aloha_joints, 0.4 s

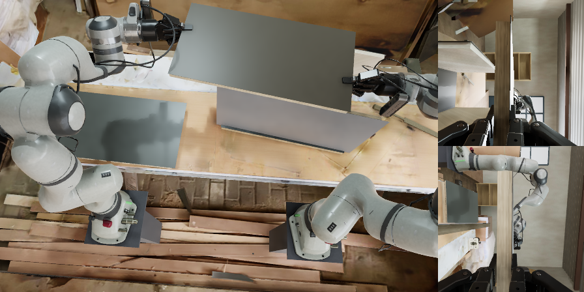R joints -129 36 101 -131 47 86 152, 397 -415 451, -2 100 0, -1 0 100, 20. L joints 24 6 -28 -118 -93 101 34, 577 129 451, 11 -99 0, -1 0 100, 20. Camera -193 -21 1274, 37 1 -93, 7 -100 2
[0.410, 0.103, -0.488, -2.066, -1.618, 1.759, 0.587, 0.22, -2.252, 0.637, 1.766, -2.286, 0.816, 1.495, 2.652, 0.22]

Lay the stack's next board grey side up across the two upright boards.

[0.322, 0.177, -0.541, -1.978, -1.661, 1.892, 0.586, 0.00, -2.084, 0.593, 1.526, -2.093, 0.782, 1.354, 2.651, 0.00]
